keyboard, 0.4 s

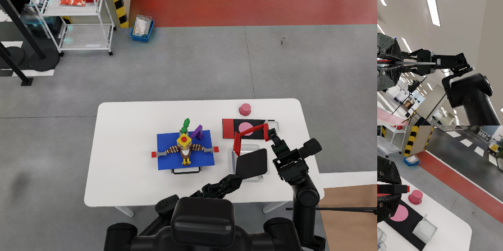R 373 999 477, 1 53 85, 58 69 -43, 15. L 214 1015 278, 81 -42 41, 58 69 -44, 5. Camera 1280, 0 89 45, 100 -1 0

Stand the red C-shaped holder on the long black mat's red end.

R> x15 L> d4 f5 w17 x5
